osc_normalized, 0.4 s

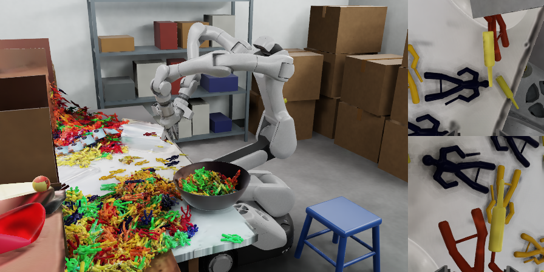R 491 -188 94, 52 26 -81, 57 61 56, 38. L 471 -66 130, -26 -28 -92, -84 -41 36, 23. Camera 975 1743 833, -33 -88 -34, -94 35 0

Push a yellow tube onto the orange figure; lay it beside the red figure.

[0.040, -0.234, -0.044, -0.178, 0.158, 0.173, 0.49, -0.049, 0.344, 0.049, 0.031, -0.034, 0.015, 0.61]
